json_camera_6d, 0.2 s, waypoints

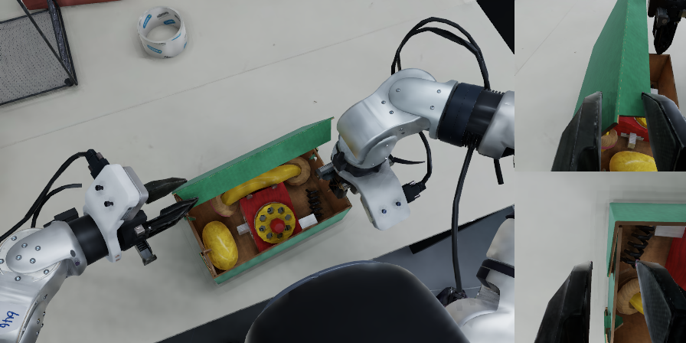R 130 22 611, 4 40 91, -89 43 -15, 25. L -85 25 495, 76 -39 52, 59 75 -31, 23. Camera 674, 0 -36 -93
{"right": {"position": [0.130, 0.022, 0.611], "rotation": [0.455, 0.807, -0.377, -0.889, 0.433, -0.147], "gripper": 0.025}, "left": {"position": [-0.085, 0.025, 0.495], "rotation": [0.270, -0.539, -0.798, 0.590, 0.747, -0.306], "gripper": 0.023}}

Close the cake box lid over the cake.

{"right": {"position": [0.146, 0.018, 0.603], "rotation": [0.459, 0.799, -0.388, -0.888, 0.432, -0.160], "gripper": 0.026}, "left": {"position": [-0.073, 0.047, 0.496], "rotation": [0.281, -0.514, -0.811, 0.575, 0.766, -0.286], "gripper": 0.023}}
